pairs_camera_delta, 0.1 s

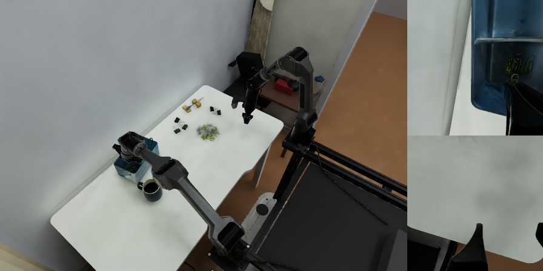R 234 -98 1377, -2 66 75, 29 -71 64, 69. L -356 111 1214, -25 42 87, 87 50 1, 5. Camera 1120, 0 -64 -77

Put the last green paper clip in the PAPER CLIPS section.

R: rotation rx=-0.1 ry=+0.0 rz=+0.1 grip=+1 | L: position x=+2 y=+26 z=+30 rotation rx=-0.6 ry=+0.5 rz=-0.4 grip=-5
